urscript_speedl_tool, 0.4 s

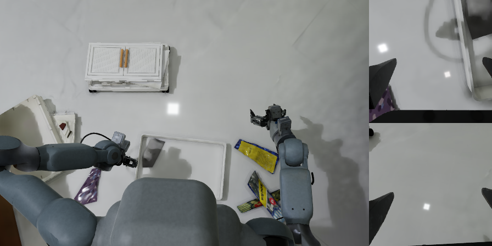R 324 1294 484, -18 59 79, 97 0 23, 101. L -266 1417 278, 3 99 10, 95 1 -32, 97. Camera 1518, 0 95 30, 100 0 0

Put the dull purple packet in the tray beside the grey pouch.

speedl(in_tool([0.000, 0.000, 0.000, 0.00, 0.00, 0.00]), a=5) # right
rq_move(0) # right
speedl(in_tool([-0.214, -0.179, -0.009, 0.02, -0.01, -0.17]), a=5) # left
rq_move(10) # left
